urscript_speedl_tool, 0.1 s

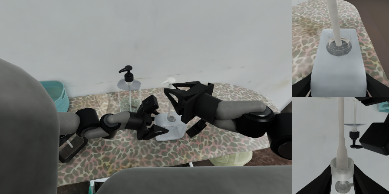R 69 270 290, -63 18 75, -77 -3 -64, 29. L 60 428 280, 91 39 12, 13 0 -99, 50. Base. Camera 509, 0 72 70, 100 0 0

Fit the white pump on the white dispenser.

speedl(in_tool([0.005, 0.004, 0.006, -0.03, -0.02, -0.02]), a=5) # right
rq_move(255) # right
speedl(in_tool([0.001, 0.002, 0.003, -0.02, 0.01, 0.00]), a=5) # left
rq_move(142) # left
set_base([0.000, 0.000, 0.02])
